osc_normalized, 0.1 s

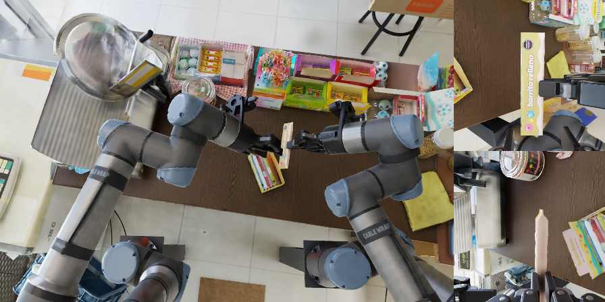R 338 -160 338, 9 70 -71, -9 -70 -71, 10. L 306 -99 371, -9 -70 -71, -8 -71 70, 51. Camera 66 6 1203, 28 2 -96, 3 -100 -1

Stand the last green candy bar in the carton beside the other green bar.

[0.000, 0.000, 0.000, 0.000, 0.000, 0.000, 1.00, 0.008, 0.060, 0.073, 0.000, 0.000, 0.000, -0.17]
